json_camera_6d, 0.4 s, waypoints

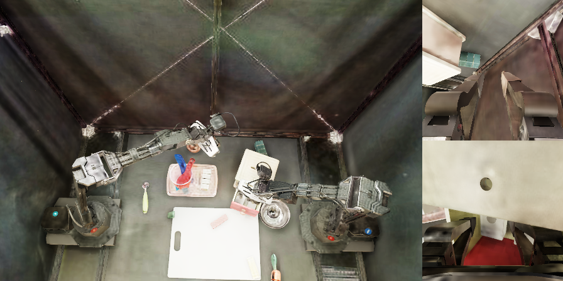R 136 234 1222, -36 29 89, 87 46 20, 47. L 20 3 1201, 52 6 85, -52 -77 37, 20. Camera 1253, 2 -44 -90
{"right": {"position": [0.136, 0.234, 1.222], "rotation": [0.350, -0.842, 0.411, 0.866, 0.458, 0.200], "gripper": 0.047}, "left": {"position": [0.020, 0.003, 1.201], "rotation": [-0.679, 0.638, 0.363, -0.522, -0.768, 0.371], "gripper": 0.020}}

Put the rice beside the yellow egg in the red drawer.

{"right": {"position": [0.141, 0.230, 1.202], "rotation": [0.356, -0.841, 0.407, 0.864, 0.462, 0.199], "gripper": 0.046}, "left": {"position": [0.020, 0.003, 1.201], "rotation": [-0.678, 0.638, 0.365, -0.524, -0.768, 0.369], "gripper": 0.020}}
